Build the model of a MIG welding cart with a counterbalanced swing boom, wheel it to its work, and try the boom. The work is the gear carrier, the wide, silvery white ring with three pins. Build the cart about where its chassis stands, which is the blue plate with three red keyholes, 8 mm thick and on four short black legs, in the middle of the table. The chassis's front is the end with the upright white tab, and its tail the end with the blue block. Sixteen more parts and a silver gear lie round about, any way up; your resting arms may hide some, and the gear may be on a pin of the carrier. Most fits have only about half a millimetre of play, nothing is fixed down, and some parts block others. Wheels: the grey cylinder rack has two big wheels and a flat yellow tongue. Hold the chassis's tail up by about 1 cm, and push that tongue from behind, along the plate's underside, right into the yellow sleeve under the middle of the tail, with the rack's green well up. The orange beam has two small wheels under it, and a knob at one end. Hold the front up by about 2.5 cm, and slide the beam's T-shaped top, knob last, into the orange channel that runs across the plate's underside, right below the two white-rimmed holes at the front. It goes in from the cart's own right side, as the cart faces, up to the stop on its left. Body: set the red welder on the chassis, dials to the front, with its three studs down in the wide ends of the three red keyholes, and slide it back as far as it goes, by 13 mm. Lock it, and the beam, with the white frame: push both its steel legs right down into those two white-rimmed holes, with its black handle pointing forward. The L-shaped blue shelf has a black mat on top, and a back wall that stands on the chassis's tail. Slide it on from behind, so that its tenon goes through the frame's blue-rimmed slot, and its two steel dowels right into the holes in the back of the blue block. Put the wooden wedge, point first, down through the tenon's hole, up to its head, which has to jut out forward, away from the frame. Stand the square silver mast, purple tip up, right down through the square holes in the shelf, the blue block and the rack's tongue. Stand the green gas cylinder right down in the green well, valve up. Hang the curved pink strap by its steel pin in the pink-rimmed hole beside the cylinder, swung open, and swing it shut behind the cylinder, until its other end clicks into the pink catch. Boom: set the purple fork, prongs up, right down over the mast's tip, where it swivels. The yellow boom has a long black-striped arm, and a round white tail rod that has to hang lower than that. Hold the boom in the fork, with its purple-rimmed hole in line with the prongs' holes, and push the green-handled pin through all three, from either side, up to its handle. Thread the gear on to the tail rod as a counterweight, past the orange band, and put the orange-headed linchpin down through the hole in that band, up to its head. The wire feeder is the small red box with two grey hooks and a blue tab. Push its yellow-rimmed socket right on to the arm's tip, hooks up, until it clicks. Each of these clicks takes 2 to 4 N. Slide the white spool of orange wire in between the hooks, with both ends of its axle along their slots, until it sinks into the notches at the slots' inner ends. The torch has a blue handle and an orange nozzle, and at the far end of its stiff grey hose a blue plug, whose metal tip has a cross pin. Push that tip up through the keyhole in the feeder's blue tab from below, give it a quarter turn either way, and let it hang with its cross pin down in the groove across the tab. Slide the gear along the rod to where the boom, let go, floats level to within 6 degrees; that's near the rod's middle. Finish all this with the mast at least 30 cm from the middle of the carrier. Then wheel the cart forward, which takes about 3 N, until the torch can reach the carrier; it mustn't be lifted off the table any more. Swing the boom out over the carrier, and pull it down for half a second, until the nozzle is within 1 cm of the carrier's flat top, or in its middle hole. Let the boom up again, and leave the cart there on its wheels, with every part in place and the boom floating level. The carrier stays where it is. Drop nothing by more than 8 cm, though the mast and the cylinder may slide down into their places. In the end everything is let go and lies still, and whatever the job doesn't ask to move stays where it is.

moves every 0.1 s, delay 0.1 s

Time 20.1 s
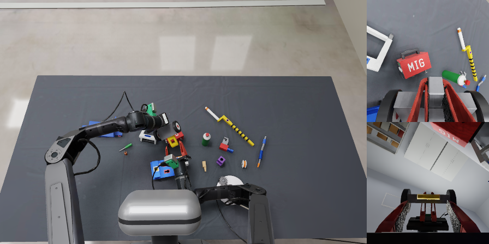C563 R493761355476496597416551481064 L485753375540583539584450520014

R499500505
R499500505
R498500504
R499500504
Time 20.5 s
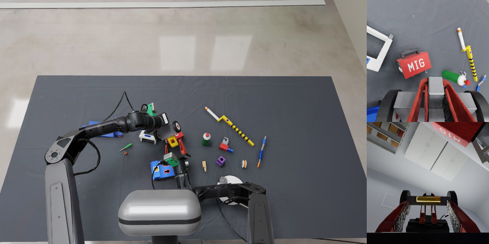C563 R493761357476496597416551481064 L485753375540583539584450520014

R499500504
R499500504
R499500503
R499500503
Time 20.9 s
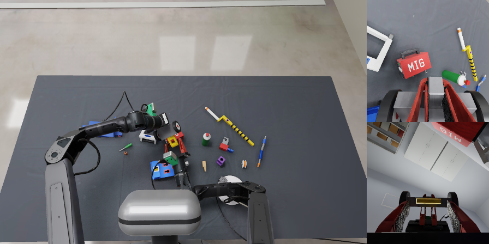C563 R493761358476496597416551481064 L485753375540583539584450520014

R499501503
R499500503
R499500503
R500500502
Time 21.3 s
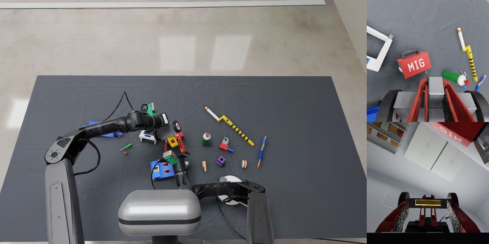C563 R492761359476496597416551481064 L485753375540583539584450520014

R500501502
R500501503
R500500503
R499500503
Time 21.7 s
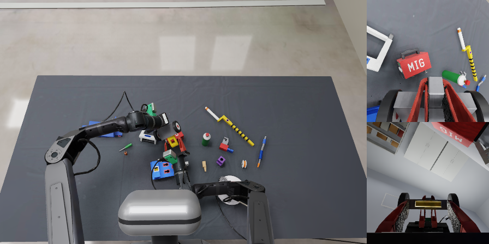C563 R492761360476496597416551481064 L485753375540583539584450520014

R499500502
hold
hold
R500501501499499500460
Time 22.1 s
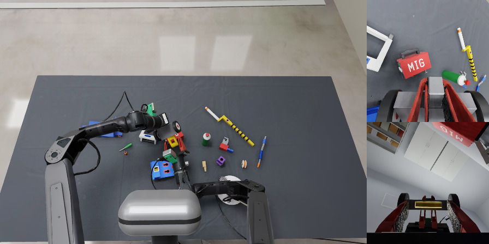C563 R492761361476496597416551481064 L485753375540583539584450520014

R500500501499499500460
R501500501500500500460
R500500500500500500465
R500500500500500500465
